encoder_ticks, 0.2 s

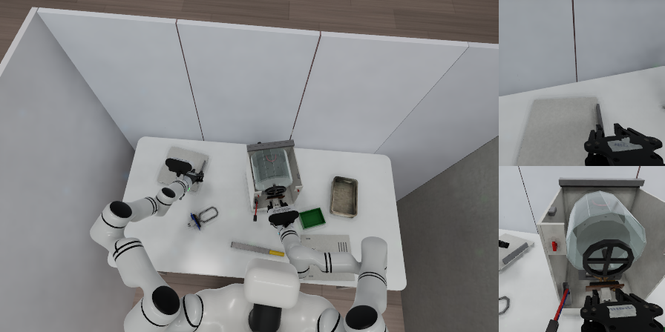R joints 46 102 -161 -107 -8 77 91, 395 -53 132, 74 18 -65, 27 -96 3, 33. L joints -56 -70 -2 -71 -5 12 68, 513 286 93, 63 -11 -77, -17 -99 0, 26. Camera 34 44 1269, 41 2 -91, 9 -100 2
2571,3209,221,827,1956,2923,3082,33,1416,1247,2020,1243,1995,2190,2820,26

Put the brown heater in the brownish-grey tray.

2569,3211,221,832,1955,2921,3082,34,1416,1247,2020,1243,1995,2190,2820,26
